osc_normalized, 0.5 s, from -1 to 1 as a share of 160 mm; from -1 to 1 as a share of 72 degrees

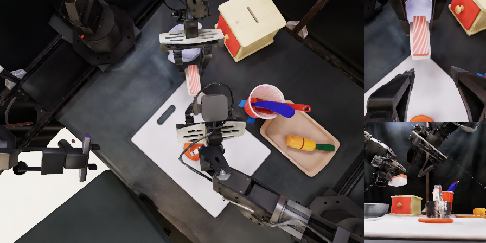R 9 51 158, 53 59 -61, 74 -67 0, 51. L 56 130 139, -38 -38 -84, -74 67 3, 35. Camera -106 10 705, 8 10 -99, 66 -75 -2

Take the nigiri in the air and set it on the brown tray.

[0.002, 0.000, 0.007, 0.000, 0.000, 0.000, -0.95, 0.008, -0.008, -0.001, 0.000, 0.000, 0.000, 1.00]
